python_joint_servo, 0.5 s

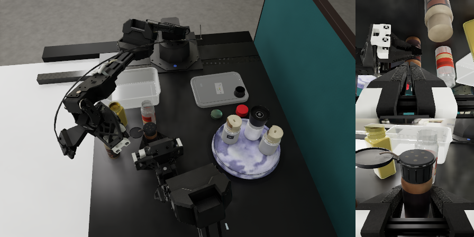R joints 14 29 41 1 -62 -1, -125 28 53, -24 96 -12, 97 24 0, 35. L joints -29 53 -64 18 117 42, -197 -12 128, 38 12 -92, -41 91 -6, 0. Camera -98 -466 815, 7 59 -81, 99 -12 0
right.servo_j([0.249, 0.512, 0.712, 0.014, -1.082, -0.012])
right.gripper.move(0.035)
left.servo_j([-0.501, 0.931, -1.110, 0.314, 2.037, 0.731])
left.gripper.move(0.000)

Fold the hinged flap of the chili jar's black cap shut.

right.gripper.move(0.025)
left.servo_j([-0.568, 0.820, -0.850, 0.430, 1.838, 0.588])
